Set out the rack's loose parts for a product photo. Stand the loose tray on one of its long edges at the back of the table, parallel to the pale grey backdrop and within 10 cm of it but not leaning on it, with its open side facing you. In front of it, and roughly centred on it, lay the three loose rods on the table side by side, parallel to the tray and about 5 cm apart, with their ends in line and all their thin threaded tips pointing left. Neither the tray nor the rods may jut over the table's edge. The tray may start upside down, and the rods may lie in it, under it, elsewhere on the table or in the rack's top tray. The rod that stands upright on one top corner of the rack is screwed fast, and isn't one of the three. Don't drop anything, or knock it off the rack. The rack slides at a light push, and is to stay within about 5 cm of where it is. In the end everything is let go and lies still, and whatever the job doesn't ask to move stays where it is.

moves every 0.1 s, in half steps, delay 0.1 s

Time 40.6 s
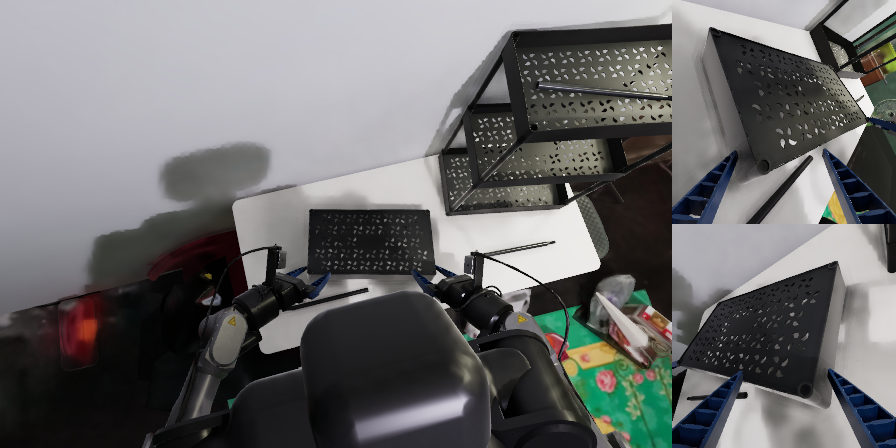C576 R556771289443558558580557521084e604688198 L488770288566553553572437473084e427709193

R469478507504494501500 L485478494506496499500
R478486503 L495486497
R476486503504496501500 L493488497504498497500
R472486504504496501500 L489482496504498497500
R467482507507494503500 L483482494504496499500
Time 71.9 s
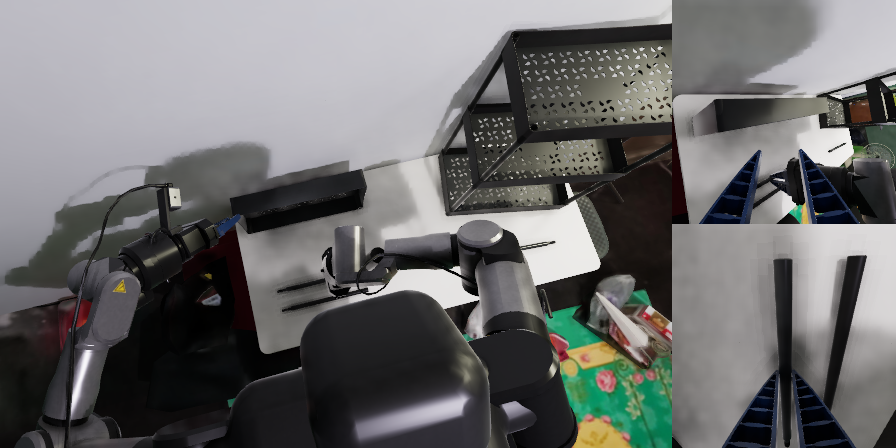C576 R494789284483598496524501403012e567695284 L445720310555560558573432501037e396681206

R502516500500500498519
R502506498500500498519
R502500498500500500515
hold
hold
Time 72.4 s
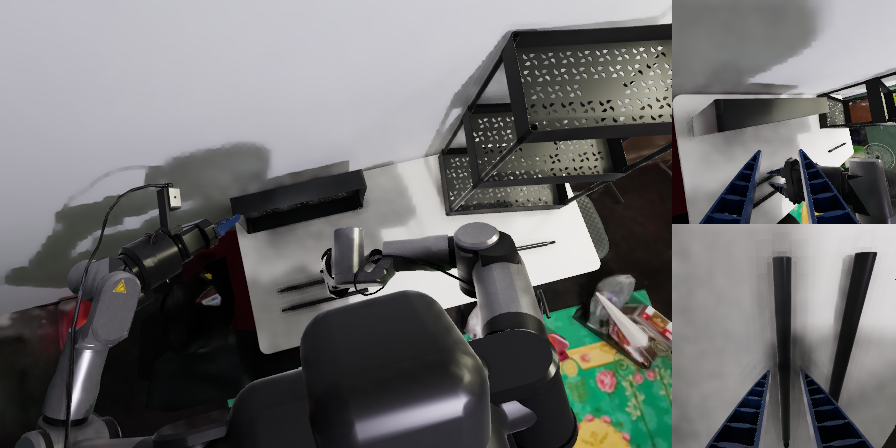C576 R494791284483598496524500403029e567696283 L445720310555560558573432501037e396681206

hold
hold
R502488502500500500507
R504476499500500500507
R502470500
R500468500
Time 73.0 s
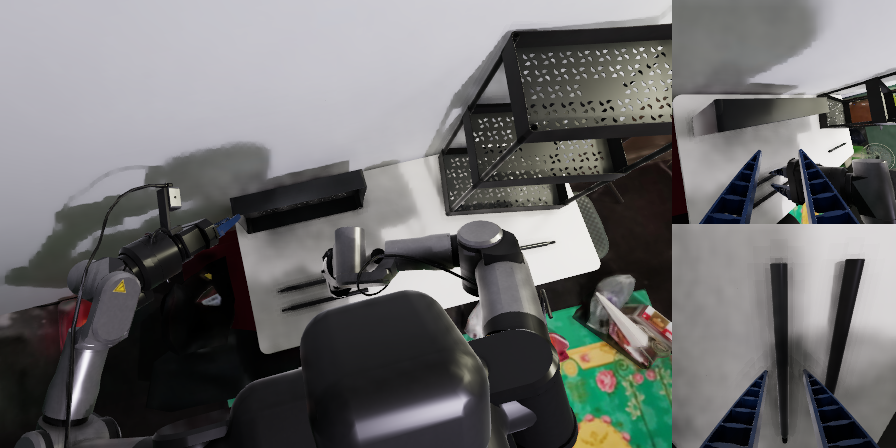C576 R495789283483599496524500403035e568695284 L445720310555560558573432501037e396681206

R500470502
R502470502
R504470501
R504470499
R504468501
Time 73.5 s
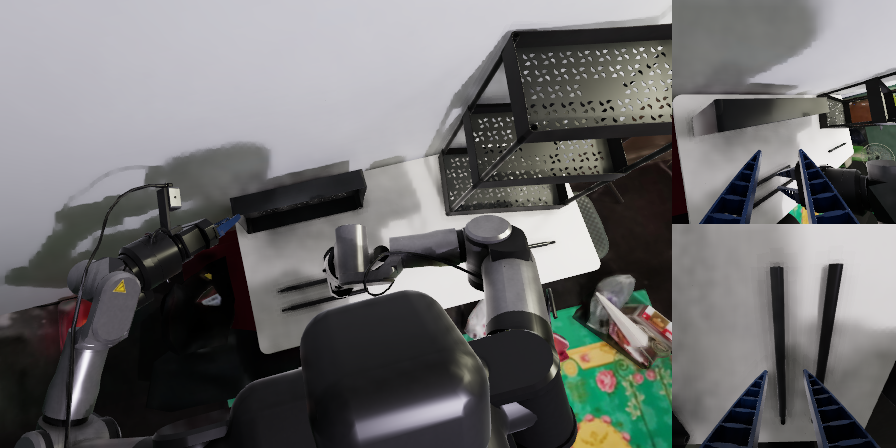C576 R496782283483599496524500403035e571692286 L445720310555560558573432501037e396681206

R506468499
R506468501
R504474499e505476518
R504474501e503474520
R506472501
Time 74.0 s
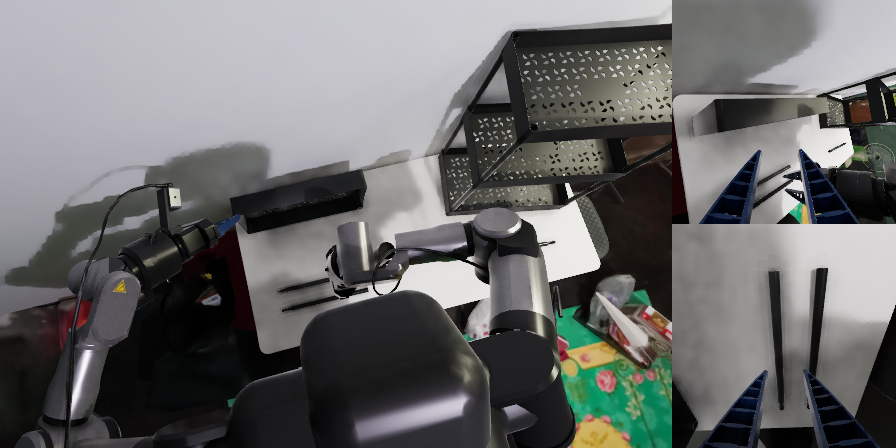C576 R497774283483598496523500403035e573688289 L445720310555560558573432501037e396681206

R508470499
R508470497
R508468499
R506468499e505468520
R506472501e503466522
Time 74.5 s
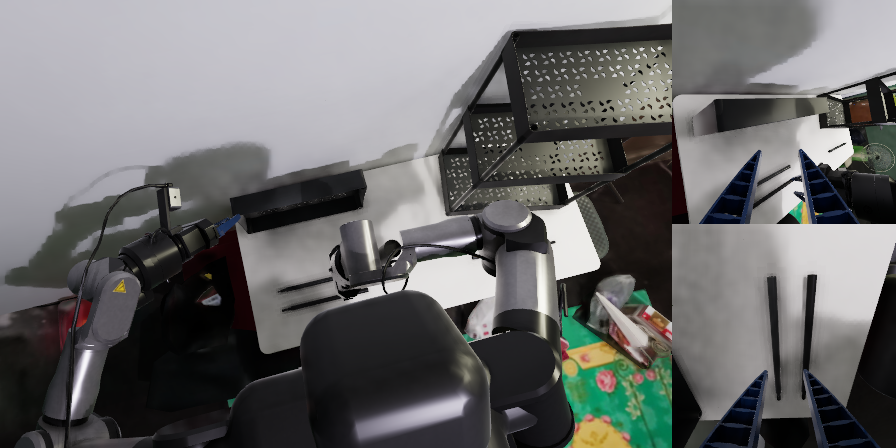C576 R499767282483598496523500403035e576684291 L445720310555560558573432501037e396681206

R508474501
R510472499
R510470497
R508470499e504466516
R508470499e503462518
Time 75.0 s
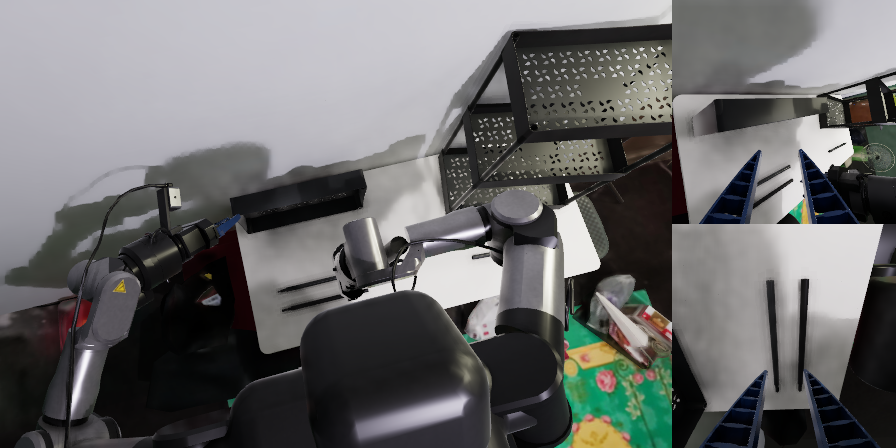C576 R501761281483598496523500403035e577678294 L445720310555560558573432501037e396681206

R507480503
R502492502
hold
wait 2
R522516515501502494500e508498499
R590560551507506481500e531494493
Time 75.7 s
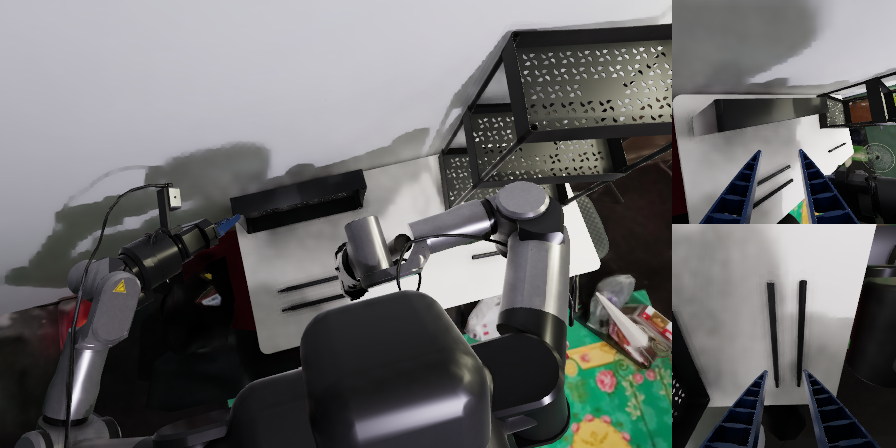C576 R503758281483599497524501403035e579673296 L445720310555560558573432501037e396681206

R690608594515512461500e564486485
R795630612518514443500e587480473
R706578565511508462500e558486481
R746560549508508456500e561480475
R835550550510502442500e578472464
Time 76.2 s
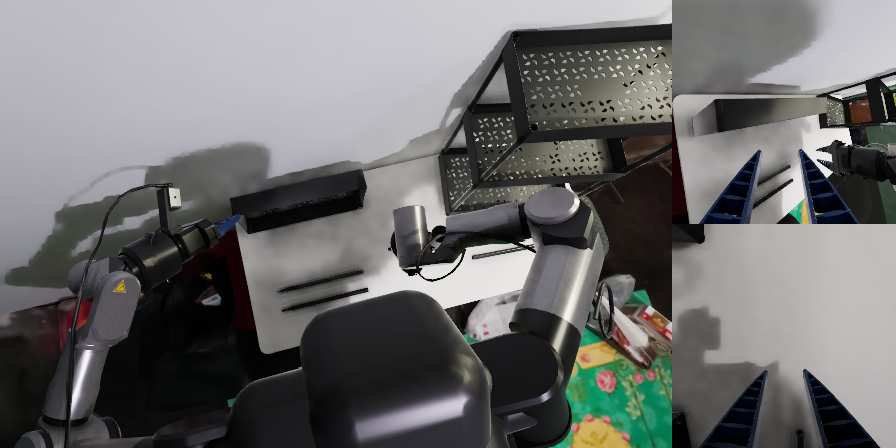C576 R550780301515599508518505402035e593670292 L445720310555560558573432501037e396681206

R771532529507506452500e560478471
R738502500500502460500e549478473
R747484500500496460500e548474471
R731474489498502460500e544476471
R589486489498500484500e516490488
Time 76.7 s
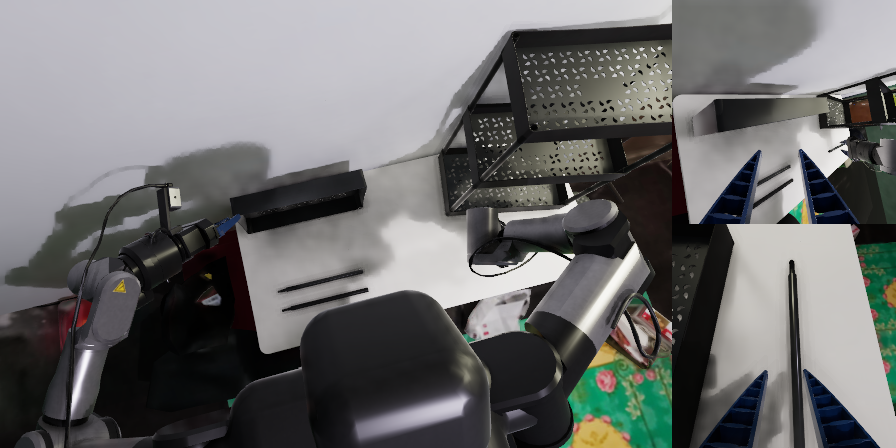C576 R619782306553584511519501402035e606664285 L445720310555560558573432501037e396681206

R514498498
hold
hold
hold
R498512502
R498524502
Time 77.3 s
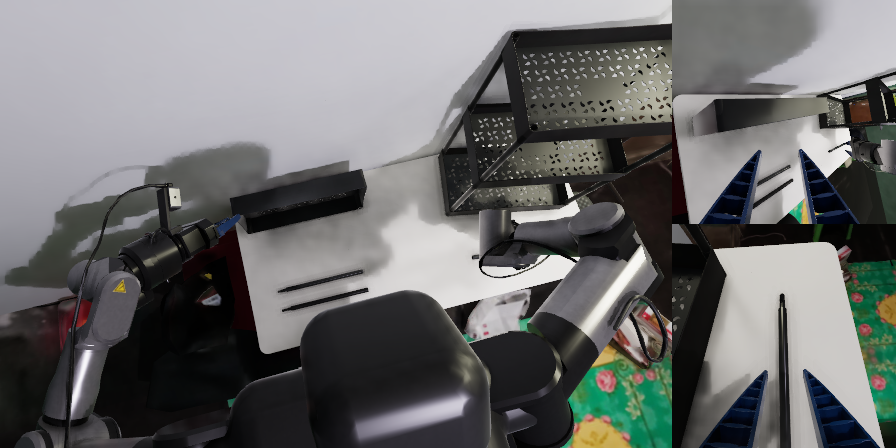C576 R625782305556582511519500402035e608664283 L445720310555560558573432501037e396681206

R500530500
R502530498e502536484
R502526500e507536477
R501528496
R499530496
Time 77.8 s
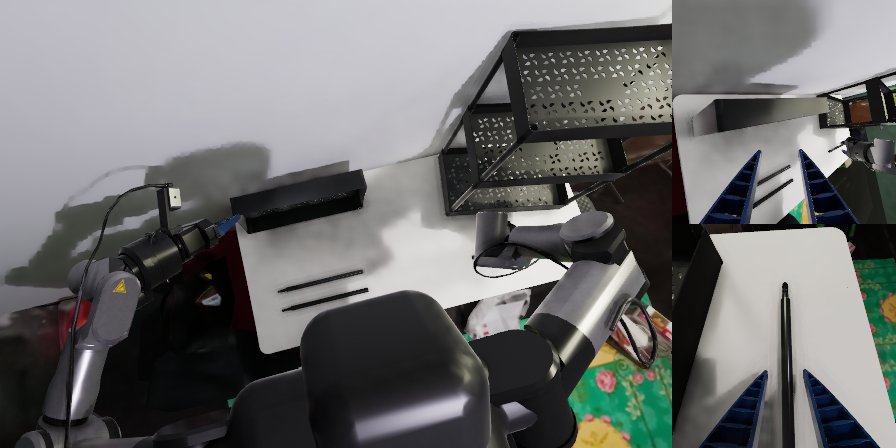C576 R625789306557582511519500402035e607670281 L445720310555560558573432501037e396681206

R498520498500500500465
R500506500500500500465
R500500500500500500478
R500500500500500500489
R500500502500500500489
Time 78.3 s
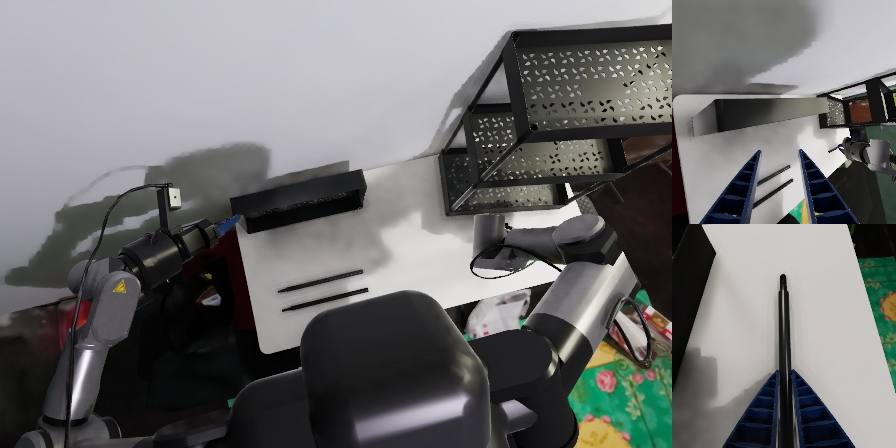C576 R625791305557582511519500402011e606673281 L445720310555560558573432501037e396681206

R500500502500500500489
R498488498
R495478495
R493470497e522484487
R494470499e522484487
R497484494
R497484492
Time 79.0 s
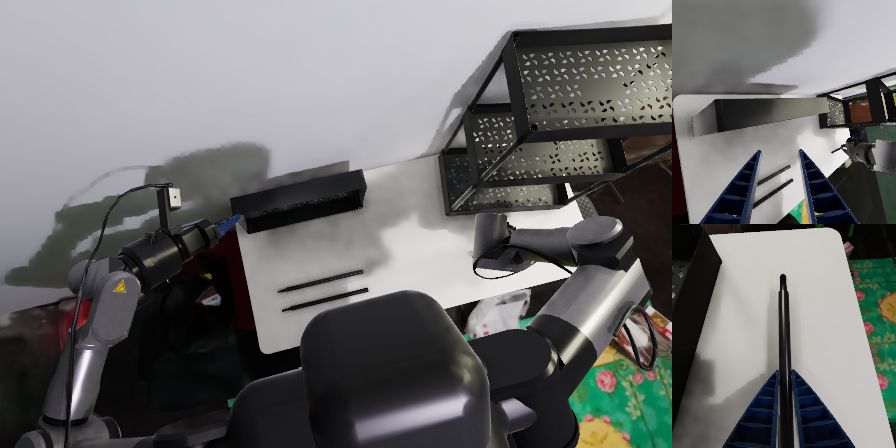C576 R624786305556582511519500402011e609670279 L445720310555560558573432501037e396681206

R493478491
R489472494
R489472494
R489472494
R489474494
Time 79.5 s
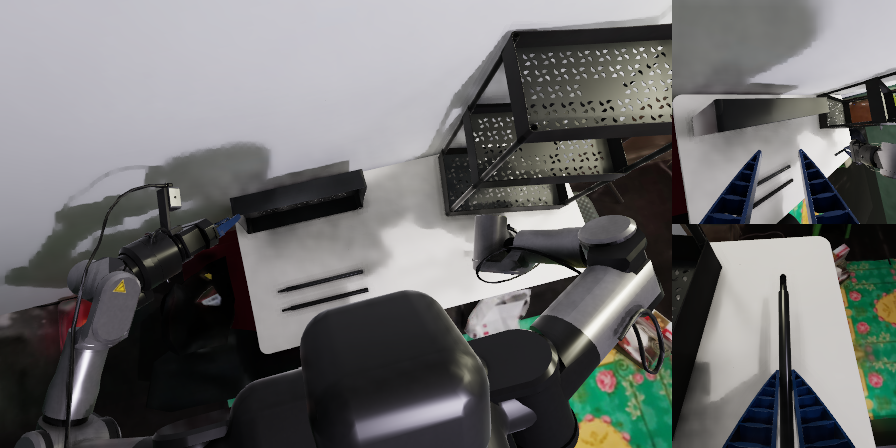C576 R622781302557582511519500402011e611666279 L445720310555560558573432501037e396681206

R493484497
R493484495
R491478493
R487474492
R486474490
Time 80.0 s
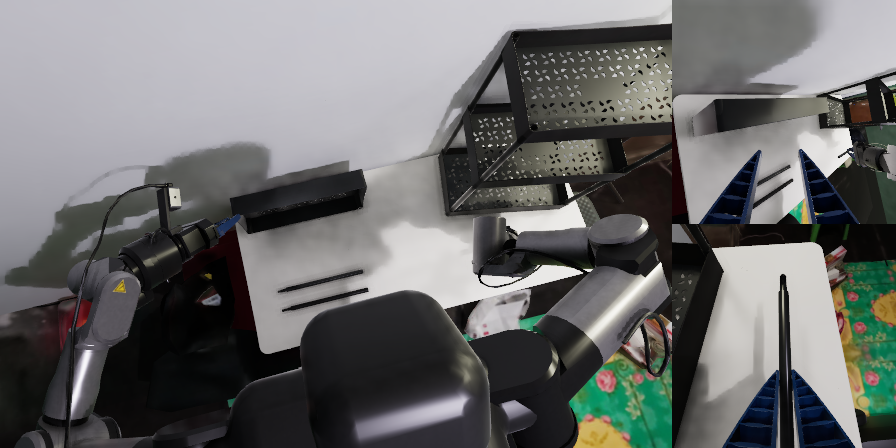C576 R620776300557582511519500402011e613663278 L445720310555560558573432501037e396681206

R486476490
R486476490
R489478492
R488480490
R486478490
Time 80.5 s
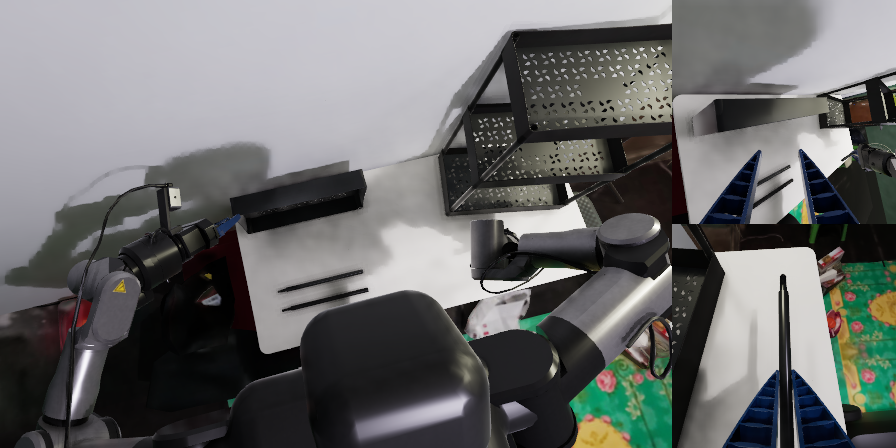C576 R616770297557582511519500402011e614659278 L445720310555560558573432501037e396681206

R484476488
R486476488
R486478488
R491484493
R496492499527540506490
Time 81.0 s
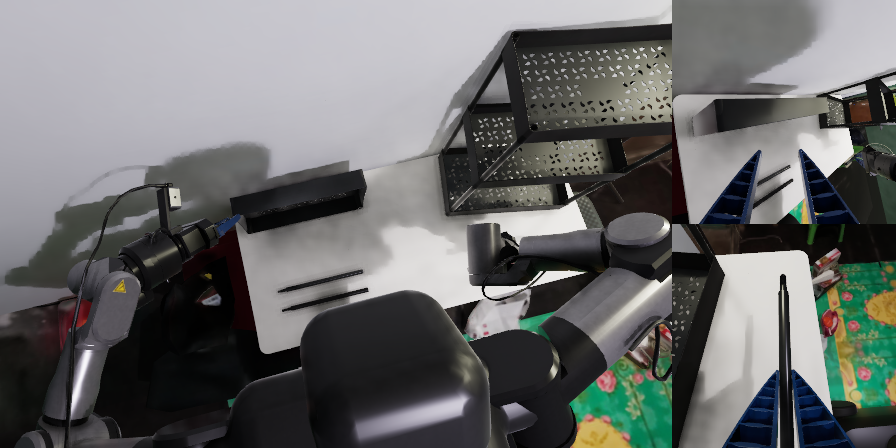C576 R613765293556582511519500402011e615657277 L445720310555560558573432501037e396681206

R500498500554578510490e502496500
R502500498560588511490e502498498
R500500500560588511490
R500500500560590511490
R502500498560588511490
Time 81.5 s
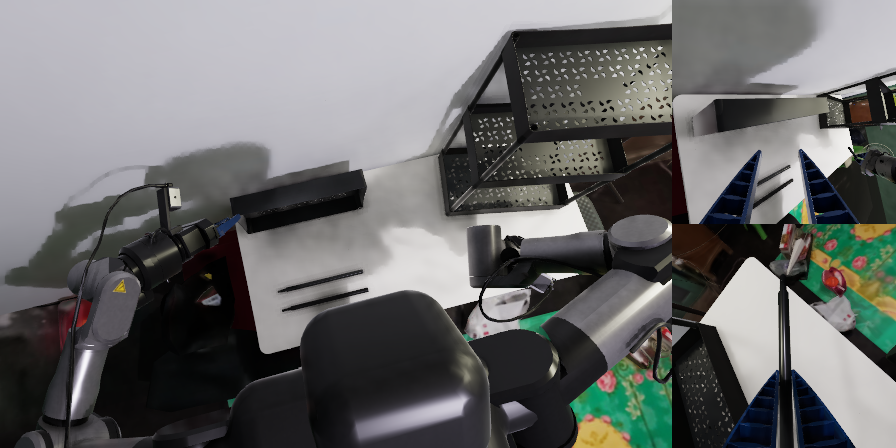C576 R612764294556582511451544425011e616657276 L445720310555560558573432501037e396681206

R502500498535550507490
R501500496506512501490
Re495494507
hold
hold
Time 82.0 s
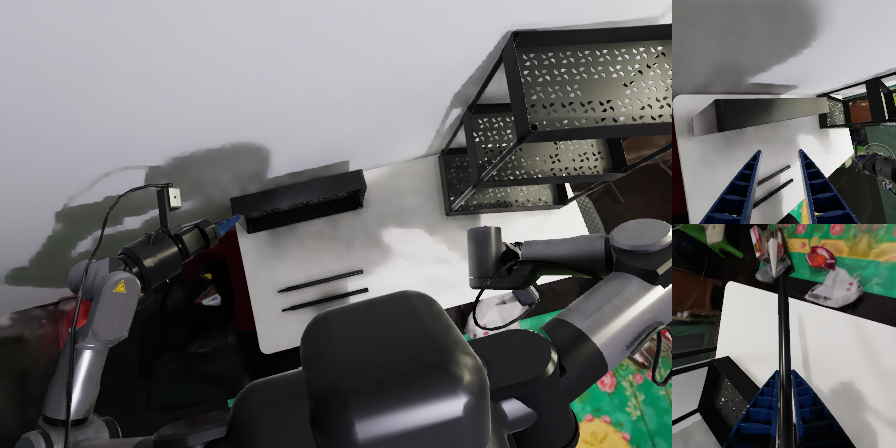C576 R613764293556582510430554453012e617658275 L445720310555560558573432501037e396681206

hold
hold
R486504498503506506490e498500502
R449514493505522520490e497504505
R397524489507542535490e491510507
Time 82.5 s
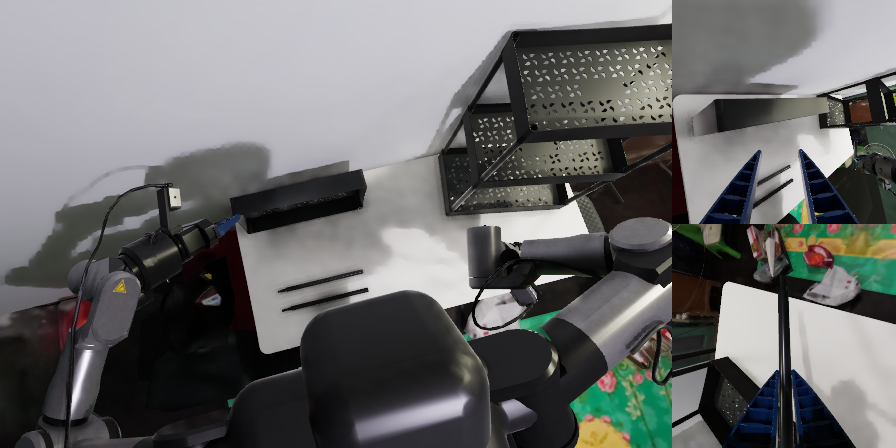C576 R610765293554584509426552458012e616658276 L445720310555560558573432501037e396681206

R353524491507558547490e487516510
R325514491504568556490e487516510
R315498495502572556490e487516510
R328484497497566549490e487514510
R357476501494552539490e489514508
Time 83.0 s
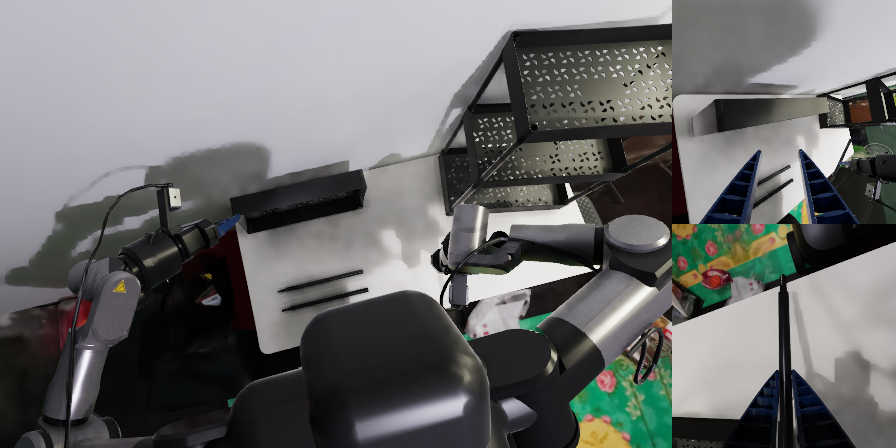C576 R571768290513599492402514511012e614661278 L445720310555560558573432501037e396681206

R409478503496532525490e493508505
R464490503497514510490e498502502
R492498499
hold
hold
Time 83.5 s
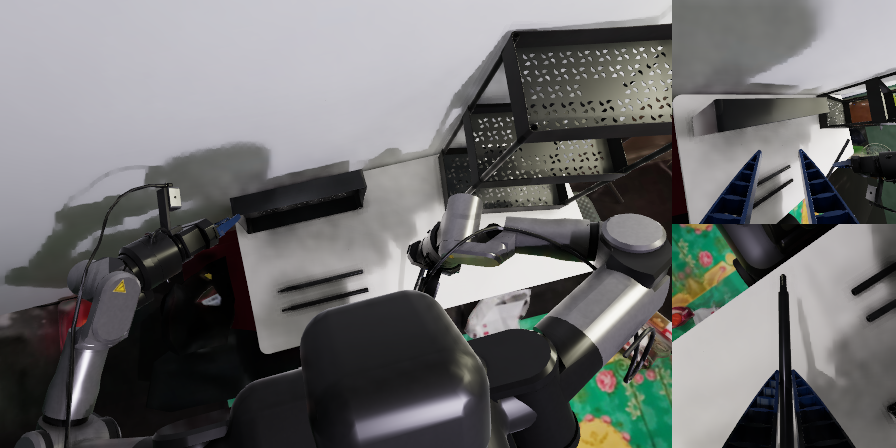C576 R556765290496599488405500531012e612663279 L445720310555560558573432501037e396681206

hold
R488504502500504502490e496506503
R458518506497516508490e485520508
R419532514494532517490e470542517
R385544517489548522490e453558521
R357550519485558524490e436570521
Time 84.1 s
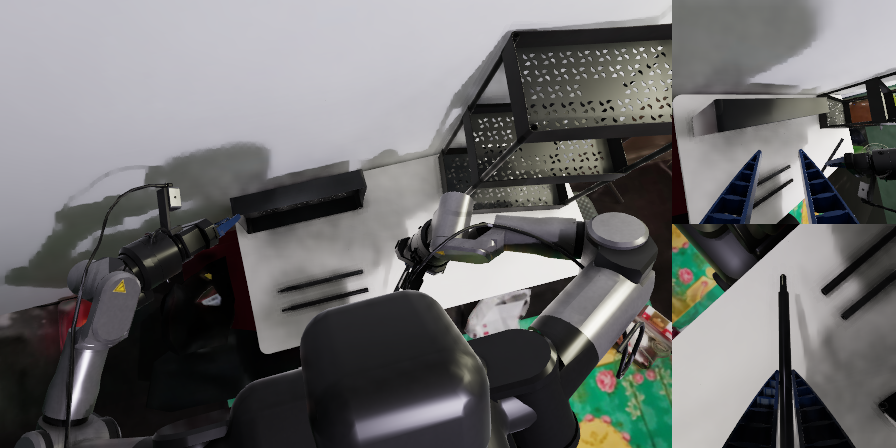C576 R544769292486598487412494547012e608669281 L445720310555560558573432501037e396681206

R339550517480562527490e424576519
R332544512476564528490e417574514
R336536510473564526490e414568507
R347528504473558522490e415558502
R369522501476550518490e423548497
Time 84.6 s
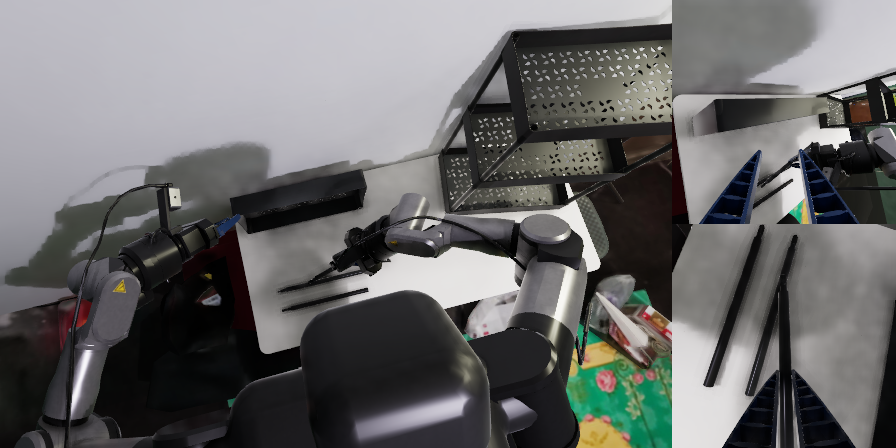C576 R503780296455588485455492589012e590686284 L445720310555560558573432501037e396681206

R401514498482536513490e439534497
R441508497487520508490e463520497
R478504499494508503490e486508498
R496502501
hold
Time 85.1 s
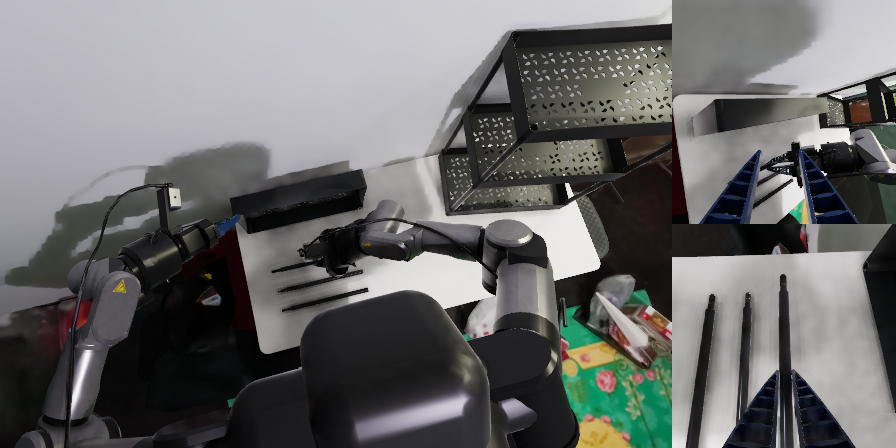C576 R486782295444582486476500597012e578693284 L445720310555560558573432501037e396681206

hold
hold
R500512500
R500524500
R500532498
R500532498
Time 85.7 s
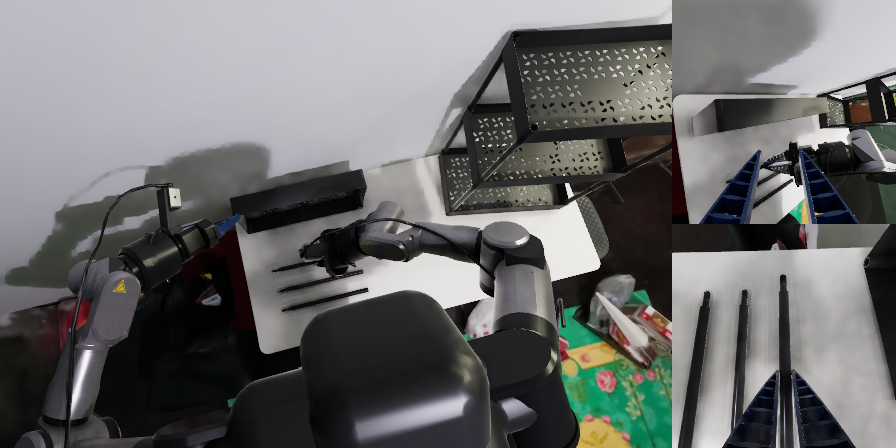C576 R485785296444582487477500597012e577694283 L445720310555560558573432501037e396681206

R502524498
R504522497
R502524498
R502516498500500500519
R502506498500500500519
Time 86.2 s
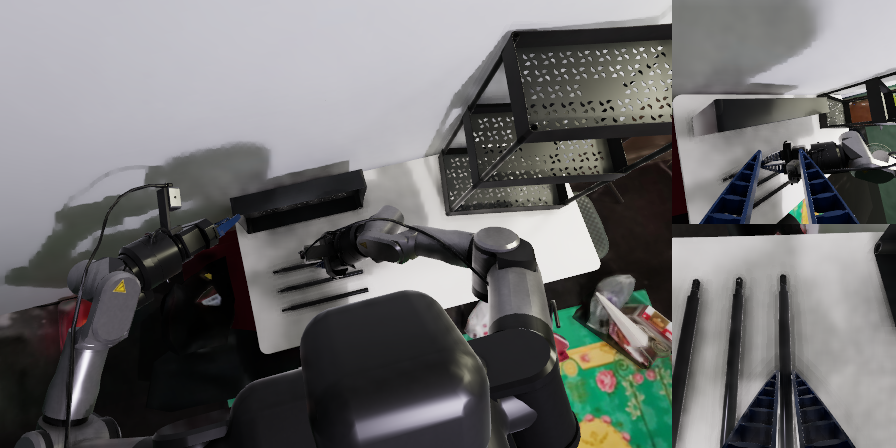C576 R485791296444582487477500597013e574696281 L445720310555560558573432501037e396681206

R502502500500500500516
hold
hold
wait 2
R500488500500500500506
R500476500500500500506
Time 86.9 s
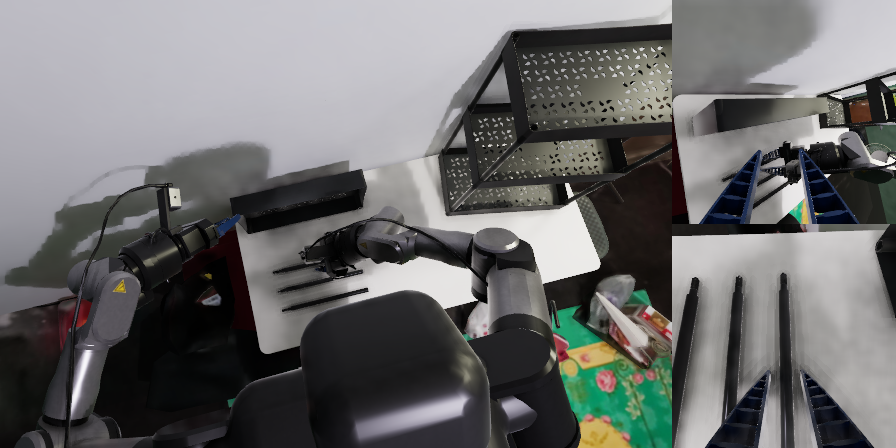C576 R485791296444582487477500597030e574696281 L445720310555560558573432501037e396681206

R500470500
R502470500
R502470500
R502478502
R500478502
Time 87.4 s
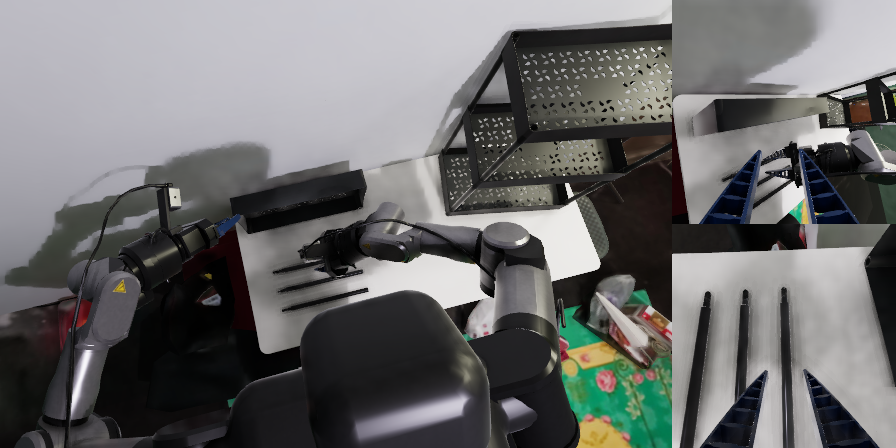C576 R485784295444582487477500597034e578693283 L445720310555560558573432501037e396681206

R500472502
R498468502
R500468502
R500468502
R501476504
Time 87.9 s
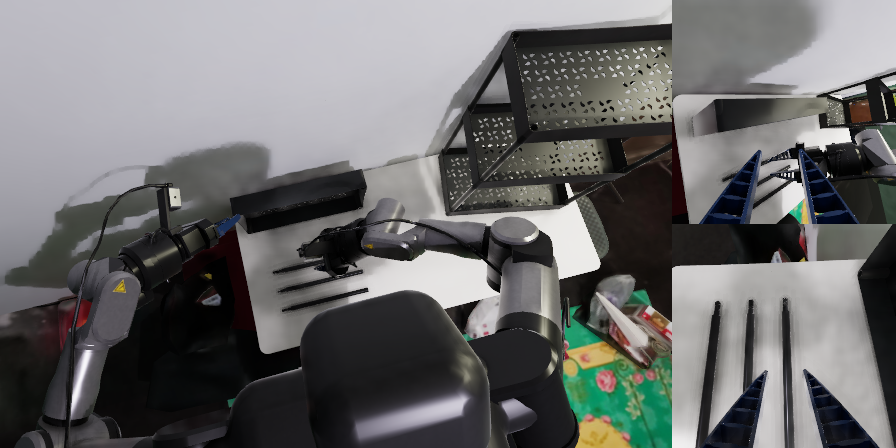C576 R485778295444582486477500597034e580691285 L445720310555560558573432501037e396681206

R499488504
R500496502
hold
hold
hold
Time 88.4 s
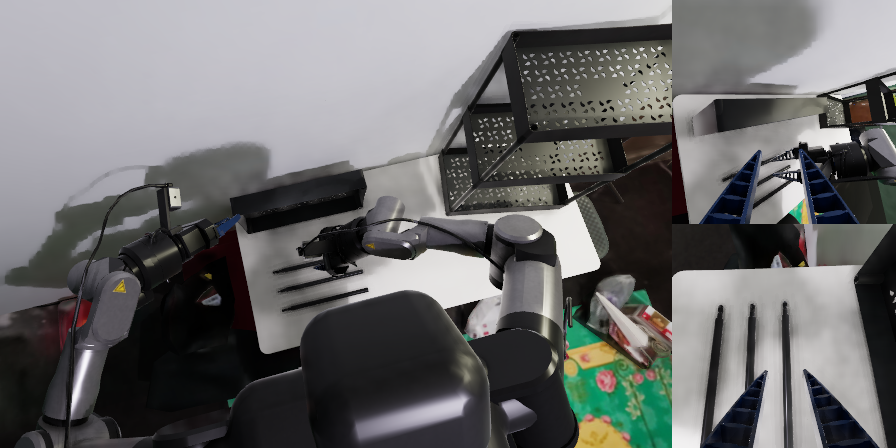C576 R485775295444582487477500597034e583689285 L445720310555560558573432501037e396681206

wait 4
R526496512499502496500e516496498
R596488534502504488500e559484485
R676474555505504477500e605468471
R725462560508502469500e623450458
R715452545508500469500e609444456
R649462523507498477500e572456467
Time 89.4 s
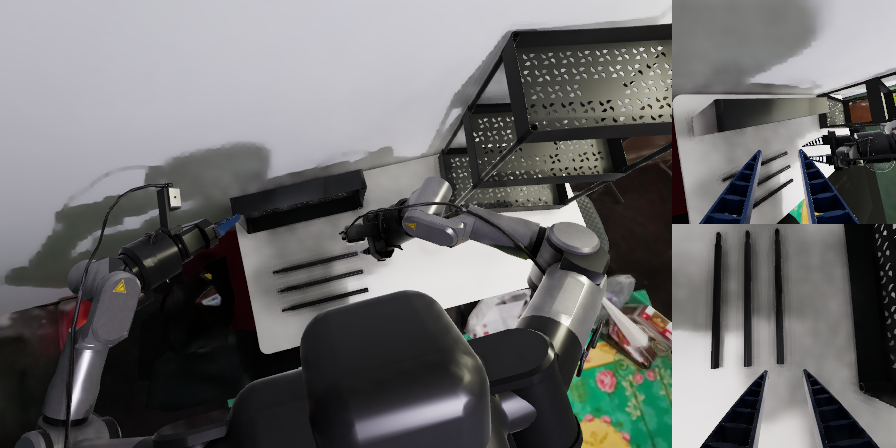C576 R521769306460591491477500597034e599683280 L445720310555560558573432501037e396681206

R564482507503500490500e530480483
R514498498
hold
hold
hold
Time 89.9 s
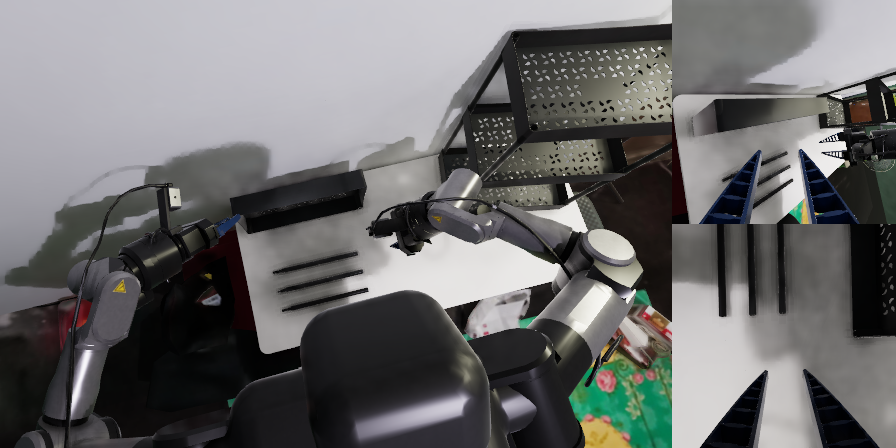C576 R535765308467594492477500597034e608678276 L445720310555560558573432501037e396681206

hold
hold
hold
hold
hold
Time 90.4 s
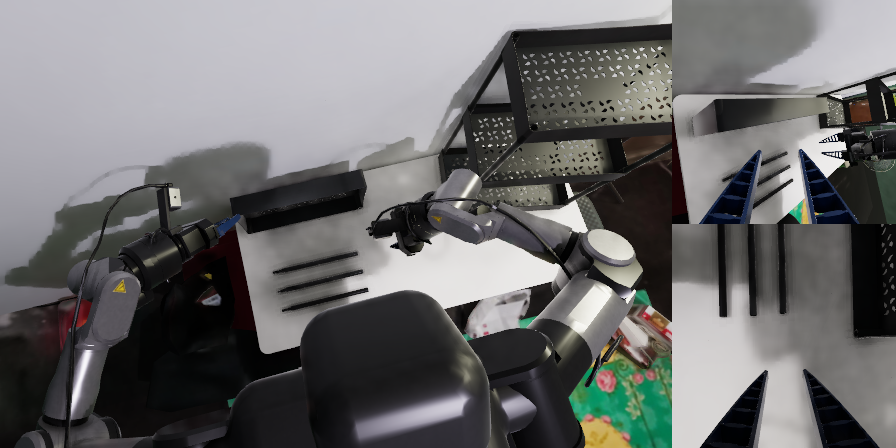C576 R535765308467594492477500597034e608678276 L445720310555560558573432501037e396681206

hold
hold
hold
hold
hold
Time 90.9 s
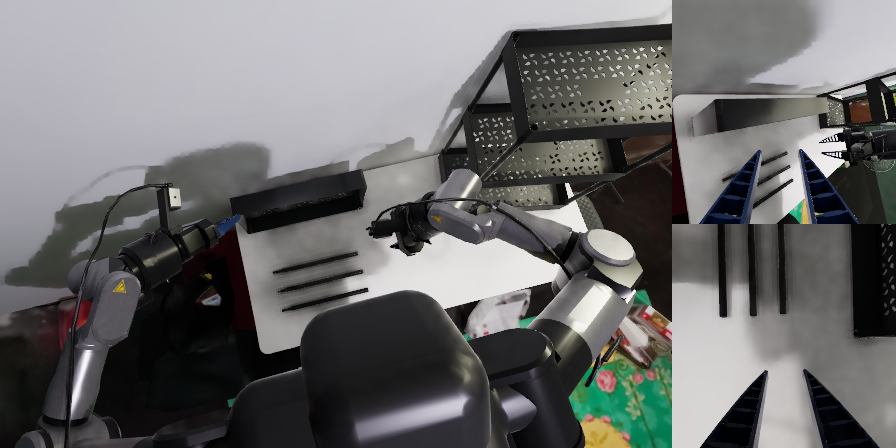C576 R535765308467594492477500597034e608678276 L445720310555560558573432501037e396681206

done
